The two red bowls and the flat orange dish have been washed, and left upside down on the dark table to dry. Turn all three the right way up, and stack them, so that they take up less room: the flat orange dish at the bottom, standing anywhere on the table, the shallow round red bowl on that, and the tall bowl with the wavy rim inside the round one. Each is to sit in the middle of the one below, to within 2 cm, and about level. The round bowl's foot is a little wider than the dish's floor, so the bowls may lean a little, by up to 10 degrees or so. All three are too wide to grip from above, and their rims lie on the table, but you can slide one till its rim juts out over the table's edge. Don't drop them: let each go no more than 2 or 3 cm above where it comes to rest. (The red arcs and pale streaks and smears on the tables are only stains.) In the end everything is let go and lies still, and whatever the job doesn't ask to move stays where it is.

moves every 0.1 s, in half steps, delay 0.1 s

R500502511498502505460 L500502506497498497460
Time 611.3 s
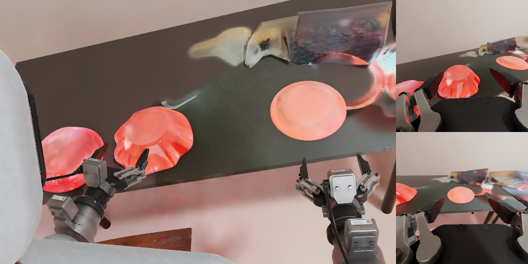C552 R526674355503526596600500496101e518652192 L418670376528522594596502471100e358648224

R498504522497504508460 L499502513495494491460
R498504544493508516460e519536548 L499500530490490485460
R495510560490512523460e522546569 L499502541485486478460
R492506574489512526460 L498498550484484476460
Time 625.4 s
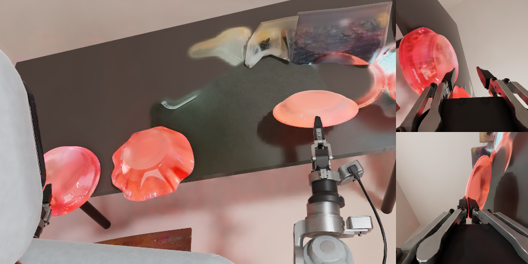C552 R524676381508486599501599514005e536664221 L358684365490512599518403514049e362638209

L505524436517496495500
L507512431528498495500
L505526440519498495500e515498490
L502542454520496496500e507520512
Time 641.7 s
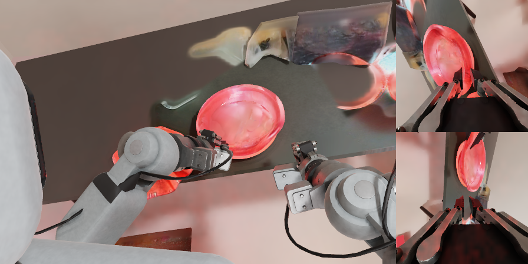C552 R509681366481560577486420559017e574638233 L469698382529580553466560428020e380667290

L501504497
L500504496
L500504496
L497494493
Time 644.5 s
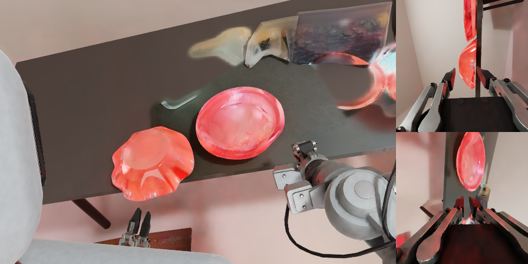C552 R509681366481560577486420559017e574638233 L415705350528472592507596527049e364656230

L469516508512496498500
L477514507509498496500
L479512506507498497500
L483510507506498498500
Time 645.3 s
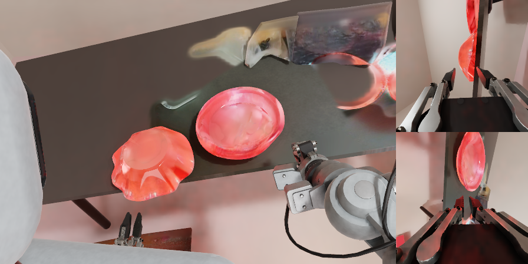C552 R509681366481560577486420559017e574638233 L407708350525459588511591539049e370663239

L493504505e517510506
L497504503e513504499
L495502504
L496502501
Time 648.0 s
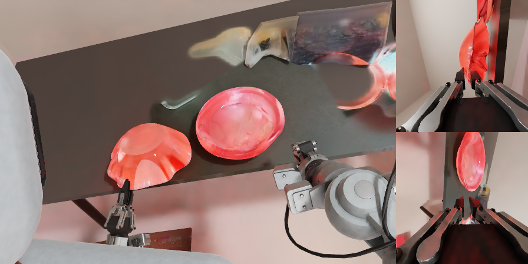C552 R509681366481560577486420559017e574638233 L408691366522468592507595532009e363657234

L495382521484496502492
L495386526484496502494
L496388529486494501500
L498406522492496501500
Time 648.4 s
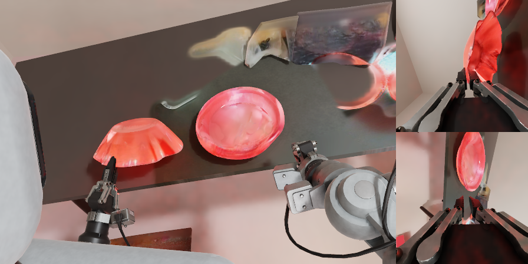C552 R509681366481560577486420559017e574638233 L406670372518485597503599515004e352645226

L500422517496498501500
L498460507
L501476502
L500492500
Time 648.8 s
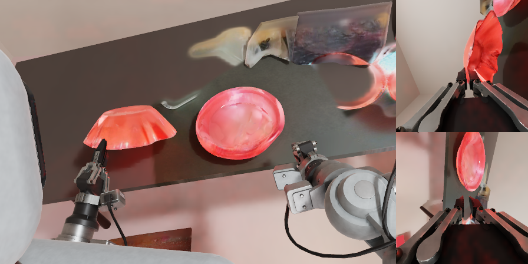C552 R509681366481560577486420559017e574638233 L406661374517487598502599513004e349642226

L498494501
L498494501
L500494500
L500494500
L500496500
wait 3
L500498500497504475496
L500500500492508452496
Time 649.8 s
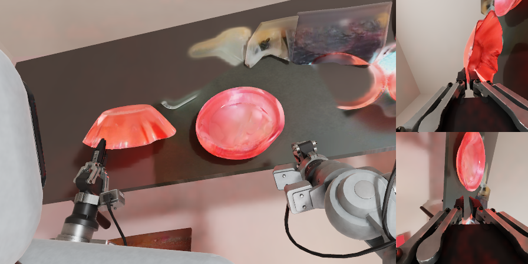C552 R509681366481560577486420559017e574638233 L406660374518486597509599512004e350642225

L498502501485510424496
L498502501483512406497
L499500498484514399497
L497500499484514399497
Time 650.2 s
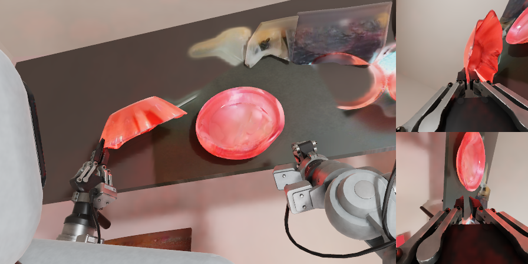C552 R509681366481560577486420559017e574638233 L406660374517486598568573498004e353644223

L498500501482514400497
L503498501482514400497
L506498500484516399497
L510498498484516399497
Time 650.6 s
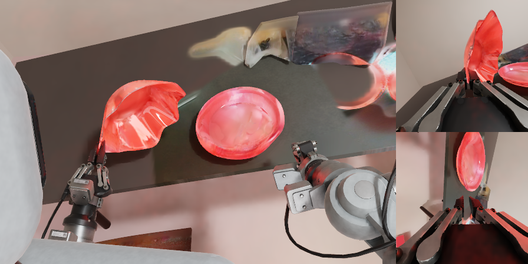C552 R509681366481560577486420559017e574638233 L405660374516486598599505484004e354645223

L508498499484516399497
L510496498484518399497e506504500
L511494500486518398497e526512485
L500492500485512396497
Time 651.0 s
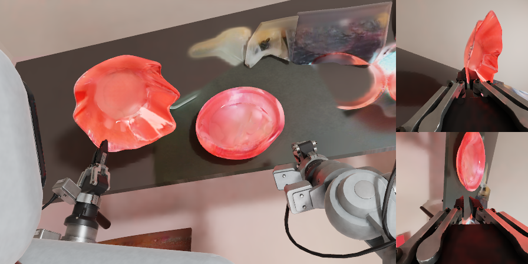C552 R509681366481560577486420559017e574638233 L407661374518487598572435478004e353645224

L499494498487512411497
L504492499490512425497e534510478
L501494497495506459497e531508479
L495494498500500489497
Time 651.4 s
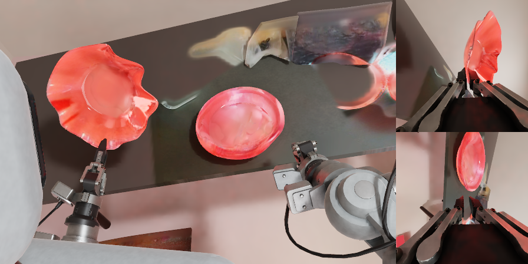C552 R509681366481560577486420559017e574638233 L407661374517487598528406482004e357646222

L497494499
L500496500
hold
hold
hold
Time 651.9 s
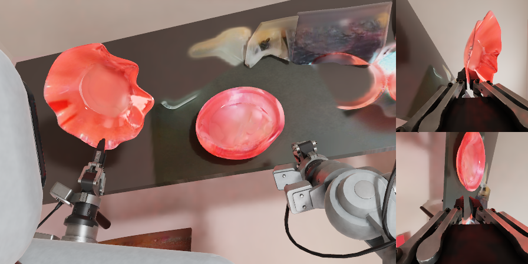C552 R509681366481560577486420559017e574638233 L406660374517486598528406482004e358646221

hold
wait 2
L515504501494500500497
L529508502488502502497
L555508502480506504497
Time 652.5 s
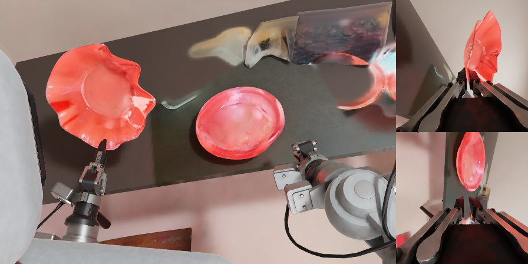C552 R509681366481560577486420559017e574638233 L408662374518491598529405486004e358647222

L571510505472510505497
L559498503481508501497
L557494503483508500497
L567512506473508502497
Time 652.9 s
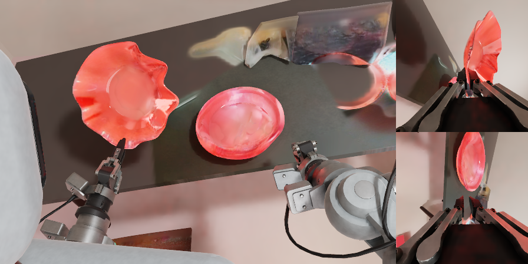C552 R509681366481560577486420559017e574638233 L419666375522510597531405502004e357648225

L562500504479508502497
L562494506481508501497
L569508505475508503497
L560498505481506501497e532540539
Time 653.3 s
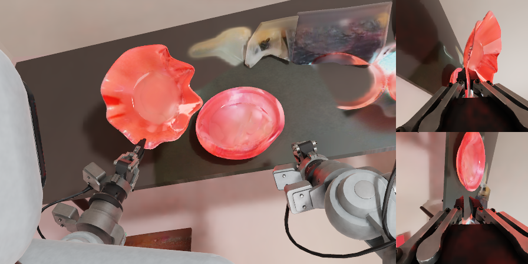C552 R509681366481560577486420559017e574638233 L431670376526529592535408519004e359654232

L560496506481506501497e539544545
L567508506475508503497
L561498508481508501497
L561496508481508501497
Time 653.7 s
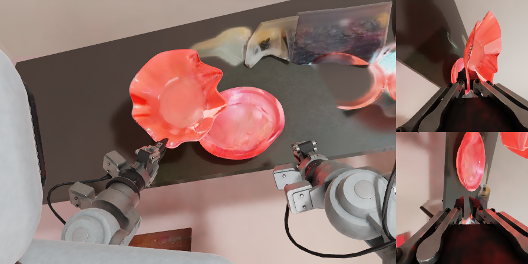C552 R509681366481560577486420559017e574638233 L442672376529544585537413532004e367662243

L569506507475508503497
L559502509481506501497
L561502508481508501497
L567512506474508504497e547522608
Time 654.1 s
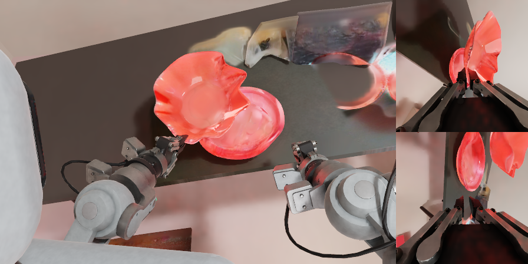C552 R509681366481560577486420559017e574638233 L453675377532558575541421545004e376669258

L559504509479506502497e527512603
L552508512484506502497
L553528505480508504497
L540544504486506501497e505496552
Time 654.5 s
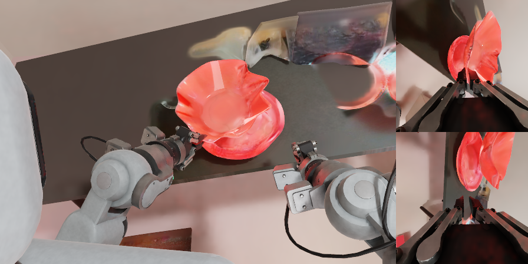C552 R509681366481560577486420559017e574638233 L463678377533569565544428554004e382671272

L519554505494502500497e472490526
L501558502
L503550497
L500536496
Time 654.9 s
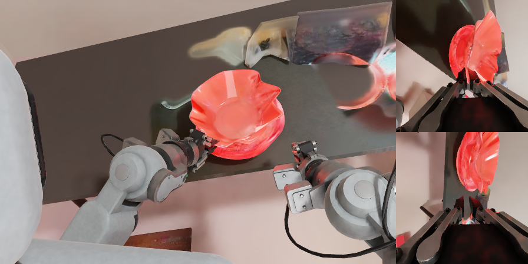C552 R509681366481560577486420559017e574638233 L467688379535571561545430556004e380670277

L500524494e476492509
L501510497500500500518e478492515
L500502500501502502518
L502500499501500502515
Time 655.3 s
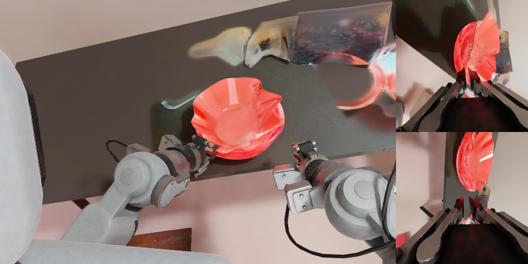C552 R509681366481560577486420559017e574638233 L467691378535571561545430556016e377669277

L501502497499500503505
L503502497
hold
L501504497
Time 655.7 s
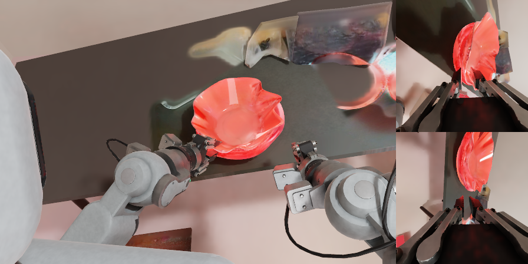C552 R509681366481560577486420559017e574638233 L467691378534572561546431556021e377669278

L496496491
L494488485
L487468473
L482456464
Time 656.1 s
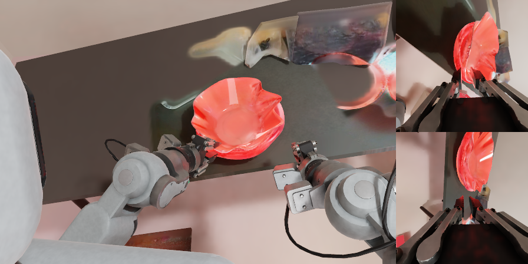C552 R509681366481560577486420559017e574638233 L466688375534572560546432557021e376669277

L484442459e475492503
L488436458e480492510
L498442468
L505454479
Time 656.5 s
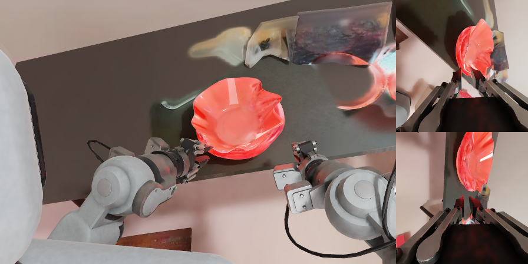C552 R509681366481560577486420559017e574638233 L463678367533573560546432557021e374668278

L503476490
L501490497
hold
hold
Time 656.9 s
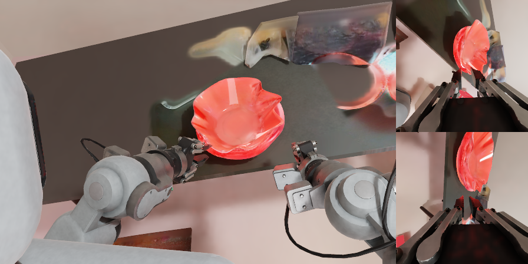C552 R509681366481560577486420559017e574638233 L464675366534572560546431556021e374668279

hold
hold
hold
hold
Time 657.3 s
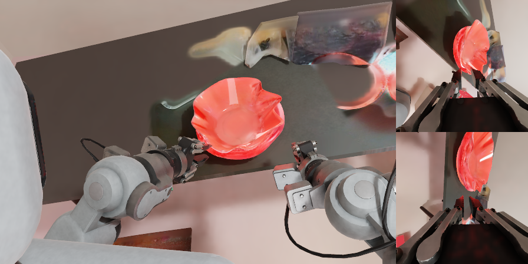C552 R509681366481560577486420559017e574638233 L464675366534572560546431556021e374668279

hold
hold
hold
hold
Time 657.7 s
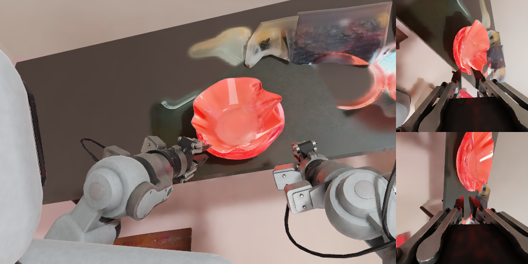C552 R509681366481560577486420559017e574638233 L464675366534572561546431556021e374668279

hold
hold
hold
hold
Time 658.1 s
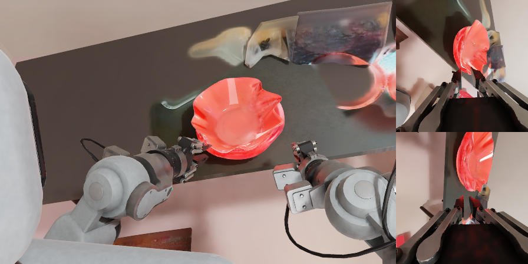C552 R509681366481560577486420559017e574638233 L464675366534572561546431556021e374668279

done
